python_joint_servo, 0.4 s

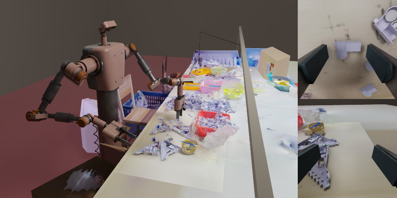R joints 60 -75 -80 -122 20 24 0, 370 -410 132, 94 0 -35, -1 -100 -1, 78. L joints -122 -83 137 -87 -28 103 -41, 506 246 35, 1 0 -100, -13 -99 0, 58. Camera 942 -1679 895, -32 88 -34, 94 34 0
right.servo_j([1.048, -1.301, -1.389, -2.121, 0.341, 0.416, -0.005])
right.gripper.move(0.078)
left.servo_j([-2.121, -1.447, 2.396, -1.522, -0.487, 1.805, -0.712])
left.gripper.move(0.058)

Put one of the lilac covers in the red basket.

right.servo_j([1.051, -1.295, -1.387, -2.117, 0.345, 0.417, -0.003])
left.servo_j([-2.102, -1.445, 2.405, -1.495, -0.473, 1.765, -0.698])
